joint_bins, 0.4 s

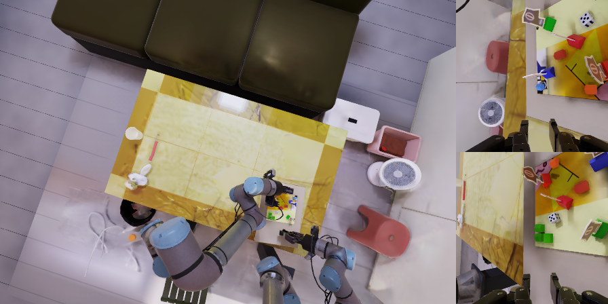R joints 47 -103 137 -85 -61 -240, 289 -219 120, -9 74 -67, 9 -66 -74, 26. L joints 46 -58 107 -180 -118 -61, 515 -186 122, 9 -74 -67, -8 66 -74, 27. Camera 552 166 1167, 5 2 -100, 30 -95 0

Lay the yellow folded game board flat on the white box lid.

122 111 115 161 124 123 236 131 118 117 151 126 131 235
